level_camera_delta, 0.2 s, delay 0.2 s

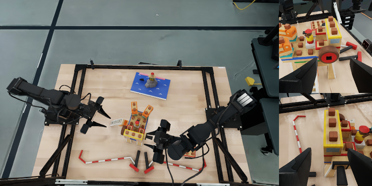R 39 808 137, -83 51 22, 26 -1 97, 45. L -166 798 218, 85 41 -33, -37 0 -93, 42. Camera 1034, 0 91 42, 100 0 0

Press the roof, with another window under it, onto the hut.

R531508487497498495514 L500500500500500500501
